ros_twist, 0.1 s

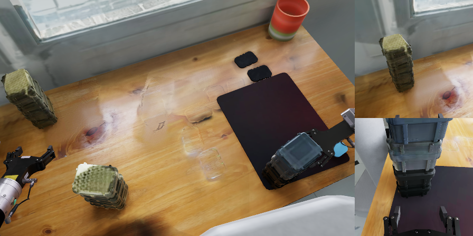R 276 -366 30, -12 85 -51, 99 14 1, 71. L 469 336 124, 80 -21 -57, -26 -96 -1, 71. Camera 110 73 799, 44 -14 -88, -31 -95 0

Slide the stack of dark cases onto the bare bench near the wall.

right_twist: {linear: {x: -0.029, y: 0.087, z: -0.011}, angular: {x: 0.09, y: 0.06, z: 0.16}}
right_gripper: {position: 0.071}
left_twist: {linear: {x: 0.000, y: 0.000, z: 0.000}, angular: {x: 0.00, y: 0.00, z: 0.00}}
left_gripper: {position: 0.071}
